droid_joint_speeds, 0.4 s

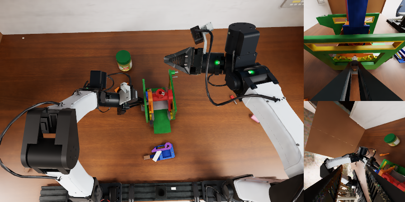R joints 11 89 75 -14 -65 36, 365 -24 328, 21 96 -20, 43 -27 -86, 51. L joints -4 110 57 -22 62 74, 339 75 78, 7 -90 -44, -100 -6 -2, 13. Camera 67 31 785, 36 0 -93, -2 -100 -1

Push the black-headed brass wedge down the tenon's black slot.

[0.00, 0.00, 0.00, 0.00, 0.00, 0.00, 0.47, 0.00, 0.07, -0.02, 0.09, 0.00, 0.00, 1.00]
